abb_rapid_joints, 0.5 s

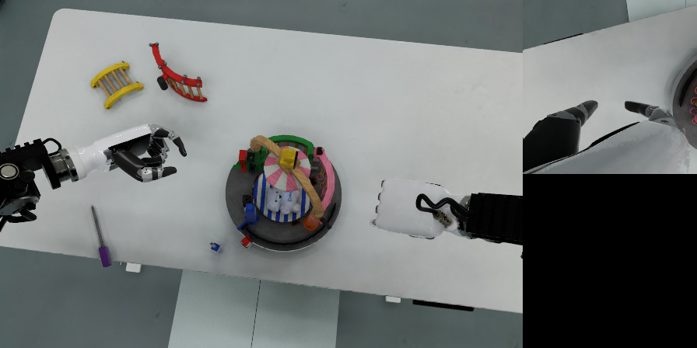R joints 134 -44 -65 108 -102 -8 27, 305 -215 109, -18 -19 -97, 23 95 -23, 30, tips -26 134 201, -32 180 214, -39 127 163, -60 130 156, -82 134 150. L joints -30 51 -40 -79 36 -32 -8, 383 167 145, -24 -97 5, 91 -24 -33, 30, tips 28 114 189, 30 180 200, 37 127 148, 58 132 142, 80 136 135. Camera 184 -1 773, 29 4 -96, 9 -100 -1
T_ROB_R: MoveAbsJ [134.3,-44.4,-64.9,108.1,-101.6,-8.2,27.4], vmax, fine, tool0;
T_ROB_R: g_MoveTo 30.3;
T_ROB_R: Set_thumb [-25.5,133.8,201.3];
T_ROB_R: Set_index [-32.1,180.3,214.2];
T_ROB_R: Set_middle [-39.0,127.4,163.2];
T_ROB_R: Set_ring [-60.3,130.3,156.1];
T_ROB_R: Set_little [-81.6,133.8,150.4];
T_ROB_L: MoveAbsJ [-30.3,51.1,-39.8,-78.8,36.3,-32.3,-7.6], vmax, fine, tool0;
T_ROB_L: g_MoveTo 29.9;
T_ROB_L: Set_thumb [28.1,113.8,189.3];
T_ROB_L: Set_index [30.1,179.7,199.9];
T_ROB_L: Set_middle [36.9,127.0,148.2];
T_ROB_L: Set_ring [58.4,132.0,141.5];
T_ROB_L: Set_little [79.6,136.0,134.9];

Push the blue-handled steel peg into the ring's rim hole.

T_ROB_R: g_MoveTo 35.6;
T_ROB_R: Set_thumb [-25.5,134.7,200.9];
T_ROB_R: Set_index [-32.1,179.8,214.3];
T_ROB_R: Set_middle [-38.9,127.4,163.0];
T_ROB_L: MoveAbsJ [-37.2,43.8,-25.1,-57.1,43.4,-36.1,-26.0], vmax, fine, tool0;
T_ROB_L: g_MoveTo 35.0;
T_ROB_L: Set_thumb [28.1,114.5,189.2];
T_ROB_L: Set_index [30.1,179.5,199.9];
T_ROB_L: Set_middle [36.9,127.0,148.1];
